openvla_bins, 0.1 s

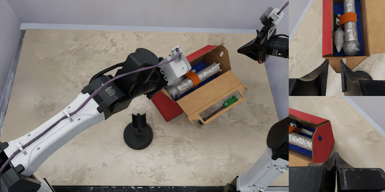R 333 -161 759, -74 -32 60, 60 -71 37, 0. L 49 -52 687, 62 -27 74, 49 87 -10, 22. Camera 862, 3 -41 -91

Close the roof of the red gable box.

128 128 128 128 128 128 0 126 131 122 137 122 134 0
